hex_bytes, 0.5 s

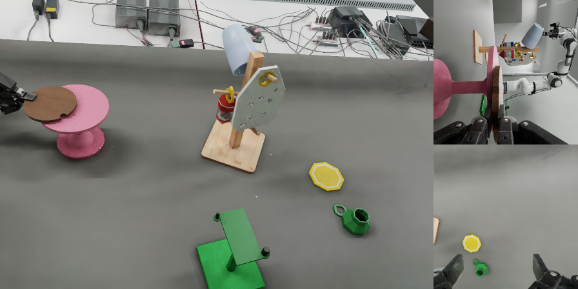R 647 328 744, -6 100 0, 100 6 0, 85. L -367 645 644, 99 0 -15, 0 -100 0, 8. Camera 787, 11 75 65, 99 -14 0

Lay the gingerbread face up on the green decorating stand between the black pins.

6525E89189FB7887900047EDA1C7EC82B7FB7B0FFF
